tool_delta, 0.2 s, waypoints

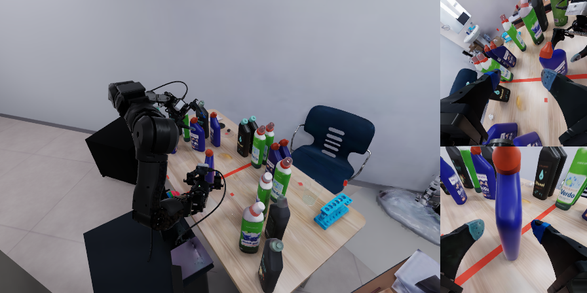R -55 663 692, 15 17 97, 99 0 -15, 73. L -93 500 831, 79 33 -52, -61 56 -56, 62. Camera 784, 0 60 80, 100 0 0

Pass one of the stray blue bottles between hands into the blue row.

R498500525500498500460 L500499500499500500499
